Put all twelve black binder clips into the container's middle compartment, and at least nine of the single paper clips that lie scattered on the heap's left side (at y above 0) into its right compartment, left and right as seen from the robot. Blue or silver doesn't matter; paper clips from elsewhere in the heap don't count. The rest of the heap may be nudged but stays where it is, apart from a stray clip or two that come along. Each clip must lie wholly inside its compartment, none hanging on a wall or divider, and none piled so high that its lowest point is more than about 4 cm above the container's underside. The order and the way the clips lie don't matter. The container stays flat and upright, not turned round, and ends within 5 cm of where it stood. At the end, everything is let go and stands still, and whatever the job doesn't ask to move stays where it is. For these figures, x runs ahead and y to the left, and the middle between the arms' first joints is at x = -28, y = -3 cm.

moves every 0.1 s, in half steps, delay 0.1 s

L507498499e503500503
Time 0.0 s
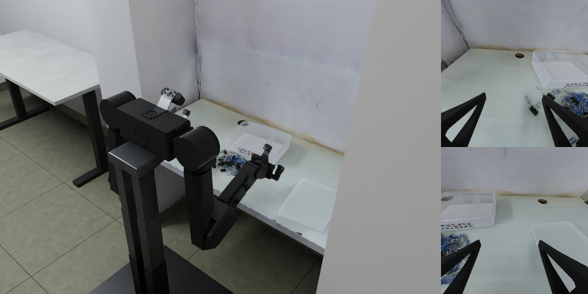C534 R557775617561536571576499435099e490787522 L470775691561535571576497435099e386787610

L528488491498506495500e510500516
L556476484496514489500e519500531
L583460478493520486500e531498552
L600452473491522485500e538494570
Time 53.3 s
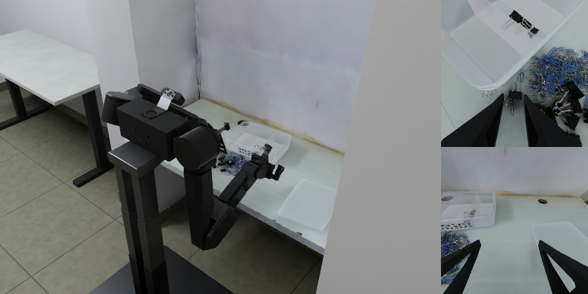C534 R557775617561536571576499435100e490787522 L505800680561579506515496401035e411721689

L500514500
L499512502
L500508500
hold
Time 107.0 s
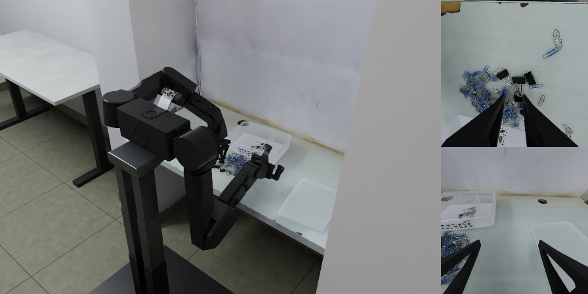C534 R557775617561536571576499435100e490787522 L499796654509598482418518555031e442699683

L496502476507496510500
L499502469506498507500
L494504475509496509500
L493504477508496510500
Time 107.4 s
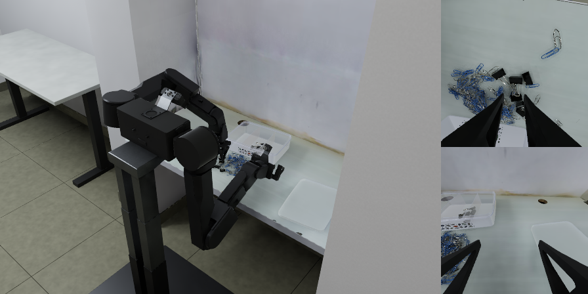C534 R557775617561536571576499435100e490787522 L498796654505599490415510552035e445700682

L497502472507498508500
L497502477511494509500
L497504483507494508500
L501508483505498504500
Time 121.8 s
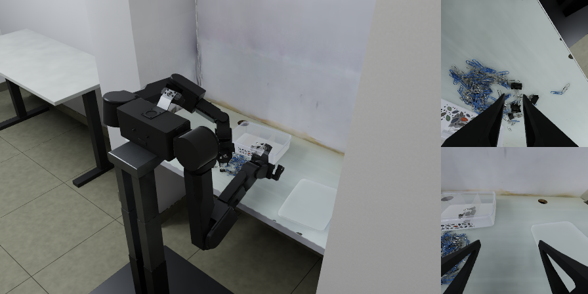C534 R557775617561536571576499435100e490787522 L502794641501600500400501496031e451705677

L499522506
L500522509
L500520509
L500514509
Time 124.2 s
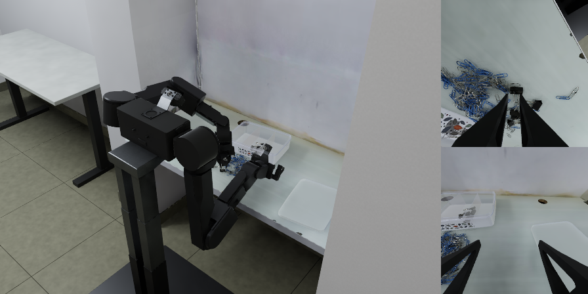C534 R557775617561536571576499435100e490787522 L503799643501600501400501496020e452708677

L494504517
L494504517
L493506519
L493508519
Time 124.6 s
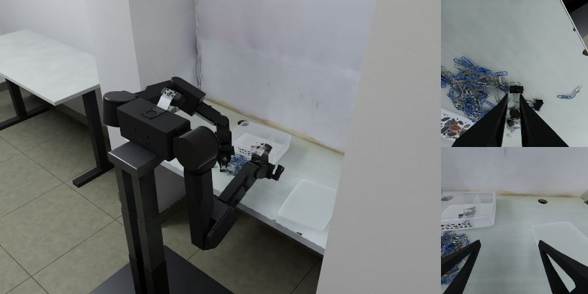C534 R557775617561536571576499435100e490787522 L502800644501600501400501496020e451708677

L495512515
L494514513
L496510509
L495510506
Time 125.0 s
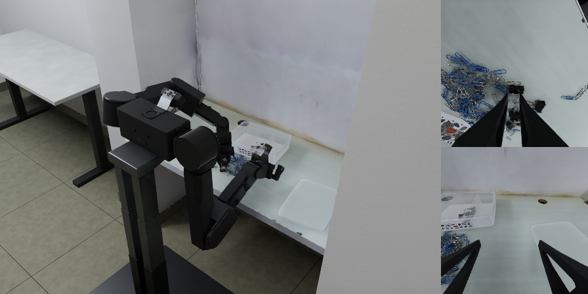C534 R557775617561536571576499435100e490787522 L502802645501600500400501496020e451709677

L497512507
L495512506
L500500500500500500500
hold
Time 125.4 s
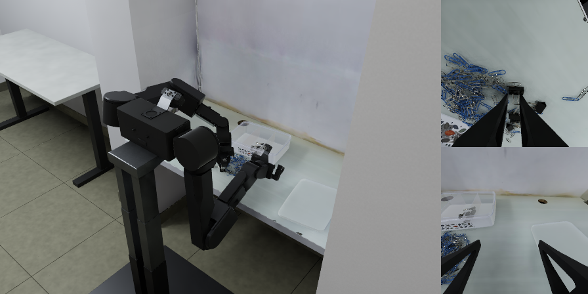C534 R557775617561536571576499435100e490787522 L502802645501600500400501496020e451710677

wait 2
L499494502
L499488502
L497488505
L494490508
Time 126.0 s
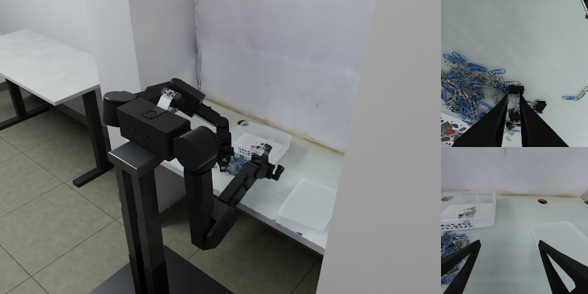C534 R557775617561536571576499435100e490787522 L502802646501600501400501496020e451710677

L493492510
L494498508
L499504502
L499508502
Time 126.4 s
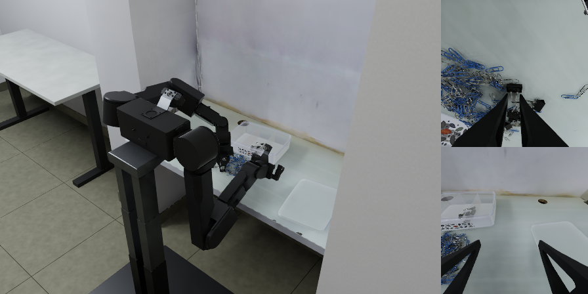C534 R557775617561536571576499435100e490787522 L501802647501600500400501496020e450710678

L502510501
L500508500
hold
hold
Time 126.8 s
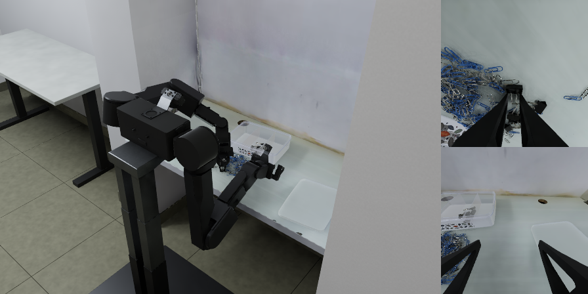C534 R557775617561536571576499435100e490787522 L501804647501600501400501496020e450711678

hold
L500500500500500500480
L500498500500500500480
L500498500500500500490
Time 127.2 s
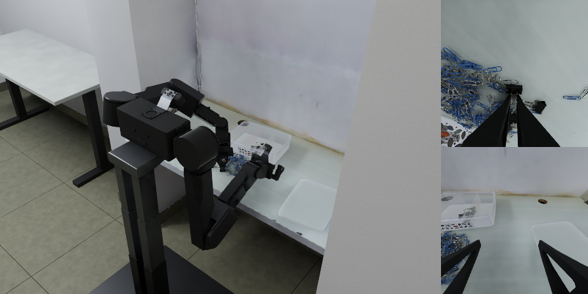C534 R557775617561536571576499435100e490787522 L501804647501600500400501496010e450711678

L500498500498500499490
L500498500498500499490
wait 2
L504472502501496498490
L506446505503494497490
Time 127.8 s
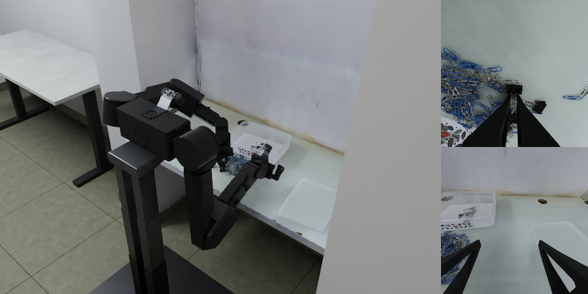C534 R557775617561536571576499435100e490787522 L501803647501600501400501496010e450710678

L517430516508486493490
L531420529513478486490
L534422531514474484490
L533424528514472484490
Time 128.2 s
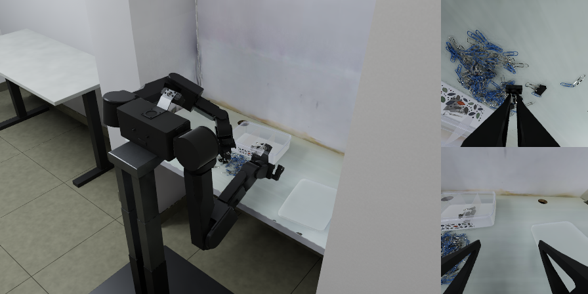C534 R557775617561536571576499435100e490787522 L505792652505599509402507482010e448703679

L537428530515472483490
L539430531513474482490
L543450535511474481490
L550466540511474481490
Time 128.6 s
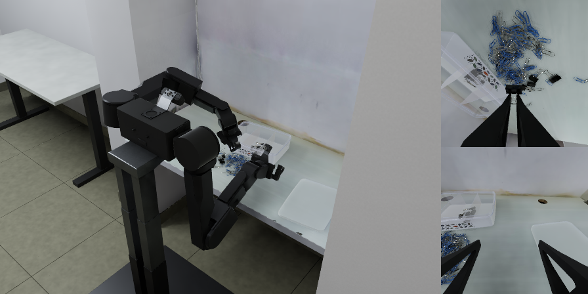C534 R557775617561536571576499435100e490787522 L512781658512597521409519464010e447698680

L533484528508482488490
L541488534508482486490
L556488537508478482490
L545490527506482487490
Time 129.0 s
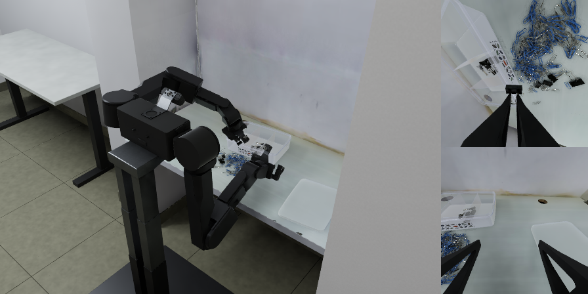C534 R557775617561536571576499435100e490787522 L519777666519593530418532452010e447697680

L541496530506482487490
L552494539509478480490
L541494530505482485490
L542494528504484486490
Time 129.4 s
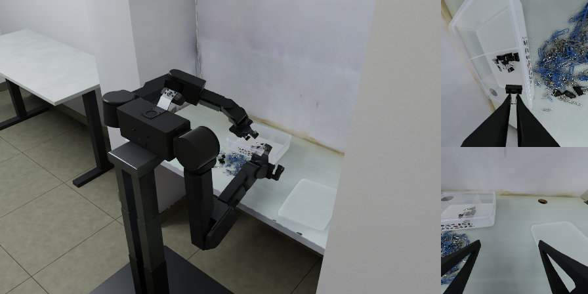C534 R557775617561536571576499435100e490787522 L530776675525588540432545442010e451699678

L555492538507478479490e528506482
L544494529505482485490
L541500530506486487490
L548506544507482481490
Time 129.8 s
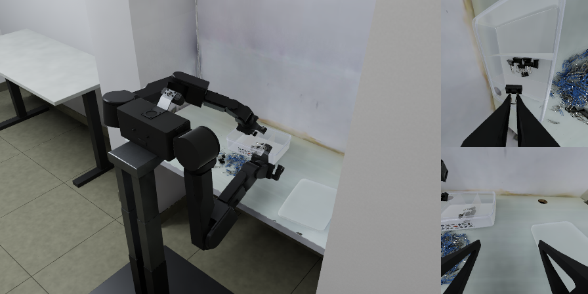C534 R557775617561536571576499435100e490787522 L539774681531583546446555436010e455701675

L533510533504484486490
L524528524503492495490
L526546525502496496490
L523552526501494498490
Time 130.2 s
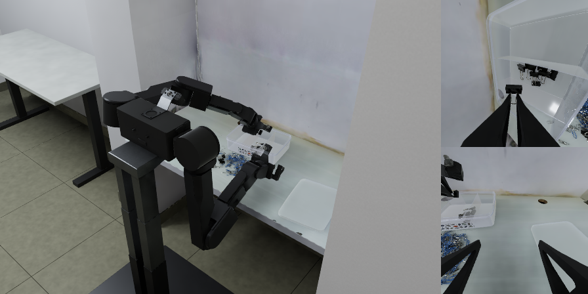C534 R557775617561536571576499435100e490787522 L546778687534579551457561434010e459705672

L514550522
L510536522
L508528521
L509522515
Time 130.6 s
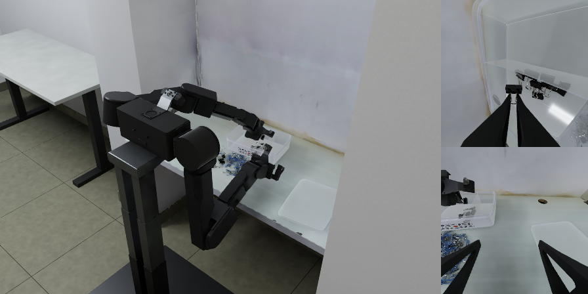C534 R557775617561536571576499435100e490787522 L549787691534579551458561433010e464711666

L507520510
L506516505
L505514504
L505512504
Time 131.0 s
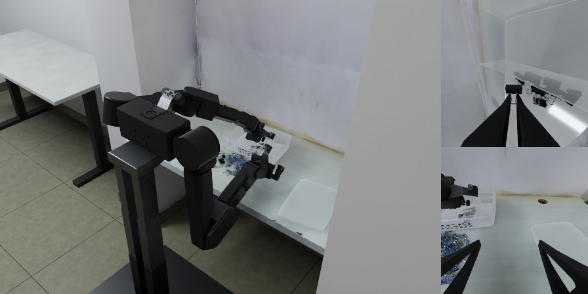C534 R557775617561536571576499435100e490787522 L550791693534579552458562433010e467714663

L505512504
L507512503
L504508500
L503502499
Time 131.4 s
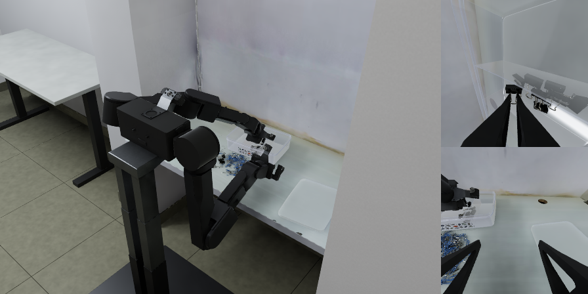C534 R557775617561536571576499435100e490787522 L550794694533579552458562433010e468715661

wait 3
L503498499
L503498497
L503498497
L503498497
hold
hold
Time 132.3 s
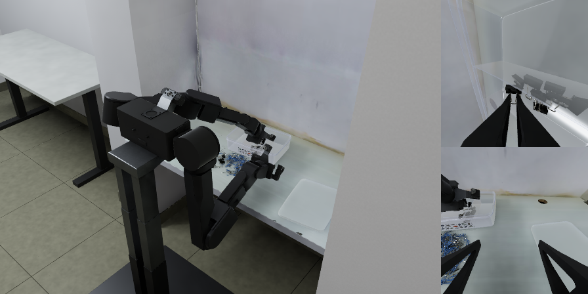C534 R557775617561536571576499435100e490787522 L551794694533579552458562433010e469715661

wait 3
L500498500501500498518
L500498500501500498518
L498502499500500500515
hold
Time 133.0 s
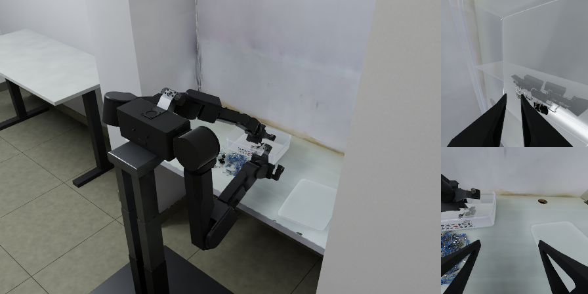C534 R557775617561536571576499435100e490787522 L551794694533578552458562433025e469715660

hold
hold
hold
L490472489
L481442478
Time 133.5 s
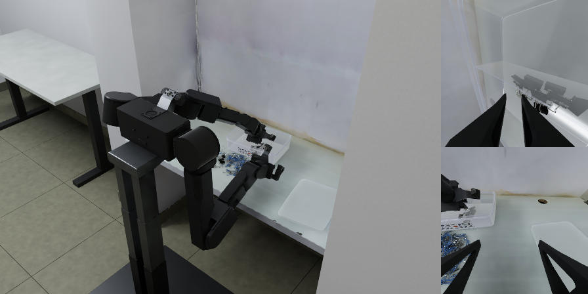C534 R557775617561536571576499435100e490787522 L551794694533578552458562433026e469715660

L477416469
L478396470495502496500
L469424453487502499500
L456456442482500501500
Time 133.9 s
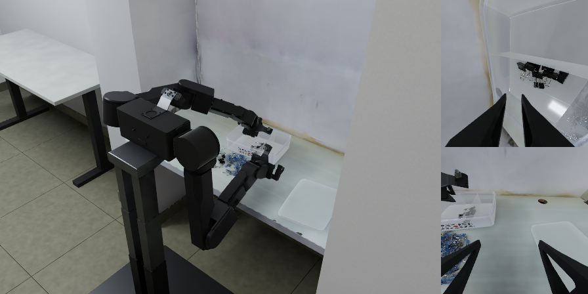C534 R557775617561536571576499435100e490787522 L545781691530578554458562434026e461708670

L459476455485500500500
L452492460482498501500
L444498459479492503500
L437502456478492505500
